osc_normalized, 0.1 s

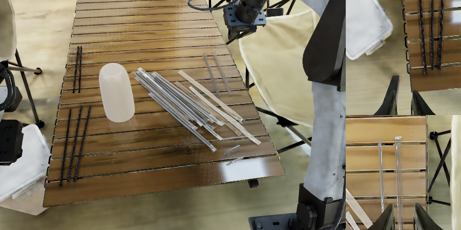R 506 -257 137, 34 2 -94, 6 -100 0, 21. L 160 254 143, 31 1 -95, -3 -100 -2, 17. Camera -81 2 551, 59 -10 -80, -10 -99 5

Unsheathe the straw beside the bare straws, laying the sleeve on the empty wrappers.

[0.000, 0.000, 0.000, 0.000, 0.000, 0.000, 0.55, 0.000, 0.000, 0.000, 0.000, 0.000, 0.000, 0.64]
